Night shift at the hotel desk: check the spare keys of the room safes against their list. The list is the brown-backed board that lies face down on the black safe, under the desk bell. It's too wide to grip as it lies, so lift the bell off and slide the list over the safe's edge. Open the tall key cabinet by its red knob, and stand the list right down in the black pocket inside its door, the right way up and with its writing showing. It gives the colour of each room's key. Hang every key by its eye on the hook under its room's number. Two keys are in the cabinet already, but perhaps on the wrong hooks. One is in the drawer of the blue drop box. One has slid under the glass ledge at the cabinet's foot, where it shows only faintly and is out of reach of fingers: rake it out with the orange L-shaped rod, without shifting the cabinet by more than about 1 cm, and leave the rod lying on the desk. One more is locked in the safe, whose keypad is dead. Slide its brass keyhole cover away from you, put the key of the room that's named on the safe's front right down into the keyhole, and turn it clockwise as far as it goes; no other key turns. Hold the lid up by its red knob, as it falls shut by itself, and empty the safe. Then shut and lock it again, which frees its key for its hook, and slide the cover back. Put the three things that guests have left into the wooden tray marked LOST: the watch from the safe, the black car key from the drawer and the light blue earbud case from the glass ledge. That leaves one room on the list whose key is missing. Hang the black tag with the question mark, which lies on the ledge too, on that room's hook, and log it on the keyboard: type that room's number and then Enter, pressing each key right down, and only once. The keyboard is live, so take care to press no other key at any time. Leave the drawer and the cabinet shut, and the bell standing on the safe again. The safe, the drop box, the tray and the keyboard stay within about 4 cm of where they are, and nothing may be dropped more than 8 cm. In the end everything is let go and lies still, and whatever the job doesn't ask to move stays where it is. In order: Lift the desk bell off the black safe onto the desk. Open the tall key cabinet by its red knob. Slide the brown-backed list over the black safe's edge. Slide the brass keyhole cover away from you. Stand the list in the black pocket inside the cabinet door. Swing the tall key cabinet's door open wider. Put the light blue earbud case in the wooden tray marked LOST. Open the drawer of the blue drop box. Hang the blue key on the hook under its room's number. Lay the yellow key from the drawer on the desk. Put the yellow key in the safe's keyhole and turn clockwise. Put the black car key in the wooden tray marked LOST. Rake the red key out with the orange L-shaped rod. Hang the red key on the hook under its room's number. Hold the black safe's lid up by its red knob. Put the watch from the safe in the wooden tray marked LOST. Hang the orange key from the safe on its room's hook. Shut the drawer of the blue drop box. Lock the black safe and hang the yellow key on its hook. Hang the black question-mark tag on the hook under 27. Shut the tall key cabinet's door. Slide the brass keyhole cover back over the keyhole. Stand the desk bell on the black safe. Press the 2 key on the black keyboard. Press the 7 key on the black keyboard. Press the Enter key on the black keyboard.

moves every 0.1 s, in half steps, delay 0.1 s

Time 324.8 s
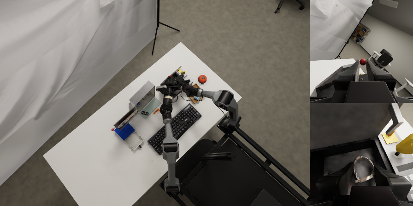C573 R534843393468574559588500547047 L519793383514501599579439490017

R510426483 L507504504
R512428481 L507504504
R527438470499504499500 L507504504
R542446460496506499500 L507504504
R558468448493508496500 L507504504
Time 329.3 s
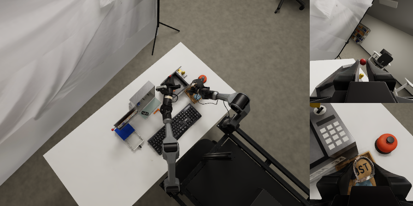C573 R573848383491585552599500517047 L519793383514501599579439490017

R500520500 L507504504
R500516500 L507504504
R499514499 L507504504
R499516499 L507504504
R499516499 L507504504
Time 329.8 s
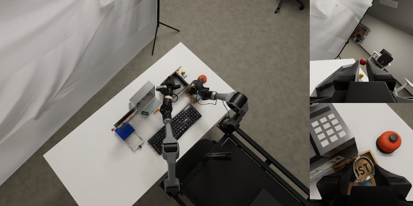C573 R572851383491585553599500517047 L519793383514501599579439490017

R501512499 L507504504
R501506499 L507504504
R500504497 L507504504
R500504497 L507504504
L507504504
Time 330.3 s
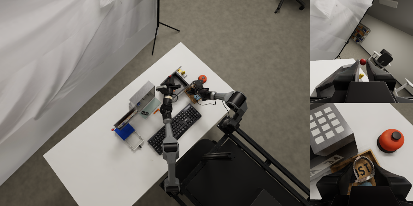C573 R572853383491585553599500517047 L519793383514501599579439490017

L507504504
L507504504
L507504504
L507504504
L507504504
L507504504
L507504504
L507504504
L507504504
L507504504
L507504504
L507504504
R501500501500500500514 L507504504
R501500501500500500508 L507504504
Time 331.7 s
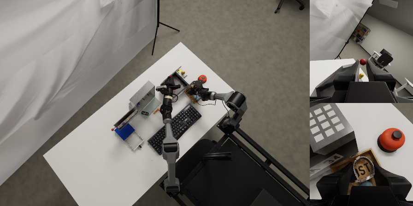C573 R572854383491585552599500517049 L519793383514501599579439490017

L507504504
L507504504
L507504504
L507504504
L507504504
R500480494 L507504504
R501462490 L507504504
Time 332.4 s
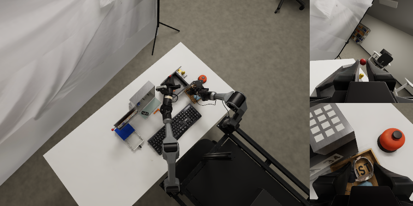C573 R572853383491585553598500517055 L519793383514501599579439490017

R503434481 L507504504
R506416476 L507504504
R501400463500498500500 L507504504
R496390453500492500500 L507504504
R479410467499476499495 L507504504
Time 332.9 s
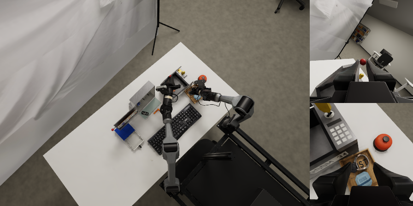C573 R573840378491585553598499519055 L519793383514501599579439490017

R464438486497464497495 L507504504
R452456499497454497494 L507504504
R446462505497452500500 L507504504
R444462508499450501500 L507504504
R441462511500450503500 L507504504
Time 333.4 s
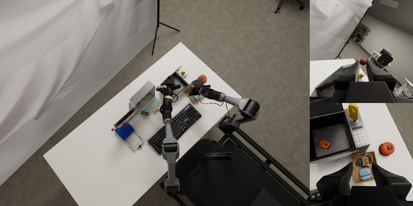C573 R567829375482587546590496544047 L519793383514501599579439490017

R441470511500450503500 L507504504
R441476511499450501500 L507504504
R440484513499450501500 L507504504
R441488511499450501500 L507504504
R445496510497450500500 L507504504
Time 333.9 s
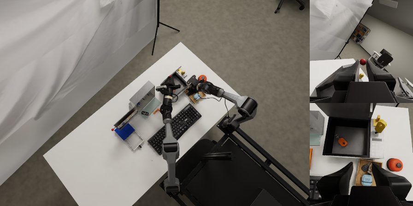C573 R557826376468588534568496573047 L519793383514501599579439490017

R447500508497450500500 L507504504
R445506510497450500500 L507504504
R445510510497450500500 L507504504
R448514510499452501500 L507504504
R451512509499456501500 L507504504
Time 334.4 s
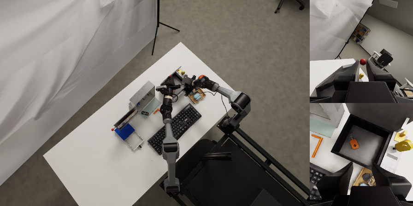C573 R547830377461590518537498593047 L519793383514501599579439490017

R461508508500468503500 L507504504
R466502507499474504500 L507504504
R471500508499478504500 L507504504
R473498508499480504500 L507504504
R476498508500482503500 L507504504
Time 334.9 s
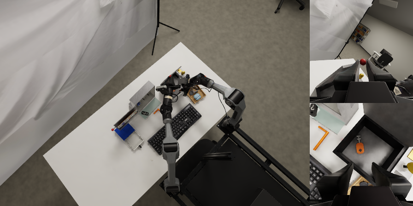C573 R541834378459591507515499599047 L519793383514501599579439490017

R479496508500486503500 L507504504
R479496508499486504500 L507504504
R478496507499486504500 L507504504
R480494507499490504500 L507504504
R486492506499496504500 L507504504
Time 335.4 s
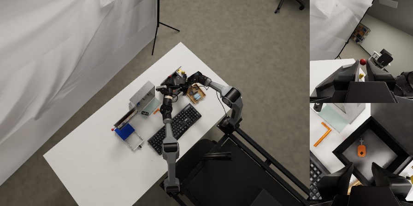C573 R538836378460591501502500600047 L519793383514501599579439490017

R489490506 L507504504
R490488505 L507504504
R489488506 L507504504
R492488506 L507504504
R493490505 L507504504
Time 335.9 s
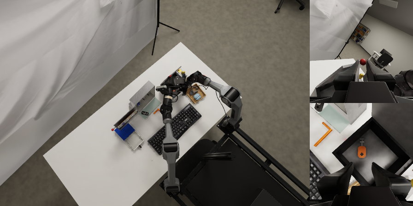C573 R537836378459591501502500600047 L519793383514501599579439490017

R496494504 L507504504
R497496503 L507504504
L507504504
L507504504
L507504504
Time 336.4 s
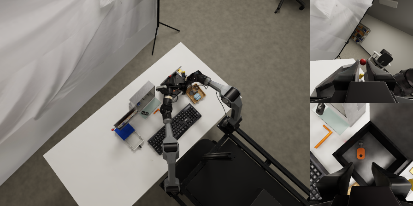C573 R536834379458591501502500600047 L519793383514501599579439490017

L507504504
L507504504
R489508498499498501500 L507504504
R476516494497498503500 L507504504
R464524492495498506500 L507504504
R460526491496498507500 L507504504
R459522492498500509500 L507502504
R464520497499500507492 L507504504
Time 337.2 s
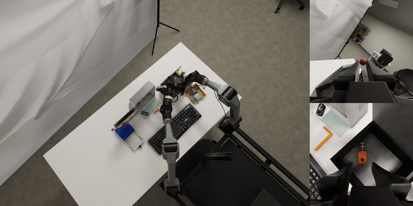C573 R532839378456590497502505600047 L519793383514501599579439490017

R470518500502500504492 L507504504
R476514503 L507504504
R479512502 L507504504
R482512502 L507504504
R485512502 L507504504
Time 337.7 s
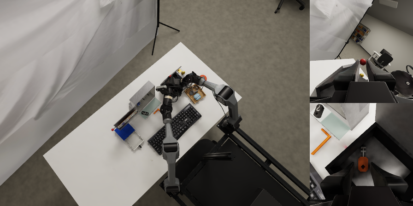C573 R528843378455589496501505600039 L519793383514501599579439490017

R486510503 L507504504
R489506503 L507504504
R490502502 L507504504
R490500502 L507504504
R492502500 L507502504
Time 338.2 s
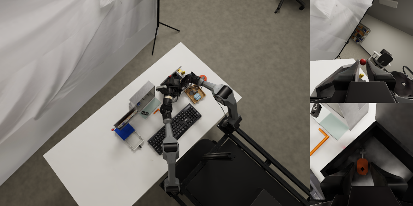C573 R527845378455589496502505600039 L519793383514501599579439490017

R492500500 L507504504
R493500499 L507504504
R494502500 L507504504
R497502500 L507504504
R499502501500500503492 L507504504
R500502500499500501492 L507504504
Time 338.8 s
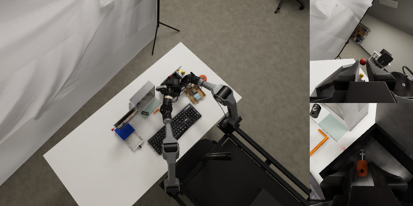C573 R526845378454589497502504600037 L519793383514501599579439490017

R501502499500500500485 L507504504
R503502497499500499485 L507504504
R504502498499500499485 L507504504
R504502498499500499492 L507504504
R503502497499500499492 L507504504
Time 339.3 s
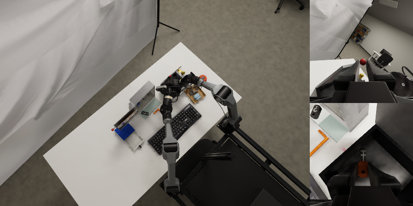C573 R526845378453588497501504600025 L519793383514501599579439490017

R503500497500500500492 L507504504
R501500499 L507504504
L507504504
L507502504
L507504504
L507504504
L507504504
L507504504
L507504504
L507504504
L507504504
L507504504
L507504504
R510490498 L507504504
R520478499 L507504504
R537462501 L507504504
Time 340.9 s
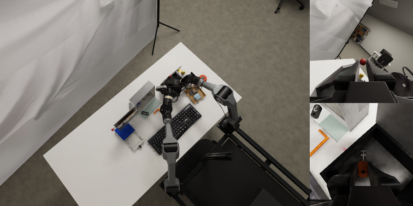C573 R526845378453588497501504600025 L519793383514501599579439490017

R550450508 L507504504
R562442515 L507504504
R567440518 L507504504
R552454515 L507504504
R555460499 L507502504
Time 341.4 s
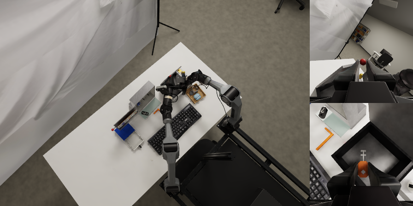C573 R537835380453588498502504600025 L519793383514501599579439490017

R563464484501498499490 L507504504
R566466478 L507504504
R561470480511486491490 L507504504
R556476483519474485490 L507504504
R550482489526466480490 L507504504
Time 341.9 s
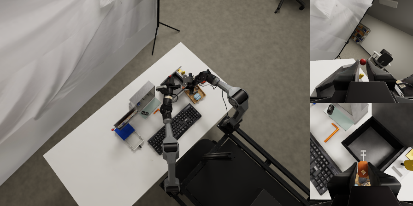C573 R549828376455589498497500600025 L519793383514501599579439490017

R546486494529464477490 L507504504
R542488498530464476490 L507504504
R540486498530464476490 L507504504
R541486502529464475490 L507504504
R541484505530464473490 L507504504
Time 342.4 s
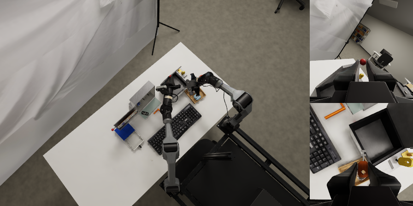C573 R557826375467594506474485595025 L519793383514501599579439490017

R541482508530464473490 L507504504
R540482509531464474490 L507504504
R540480512531466474490 L507504504
R538480515531466474490 L507502504
R538478518531466474490 L514510497499500504500
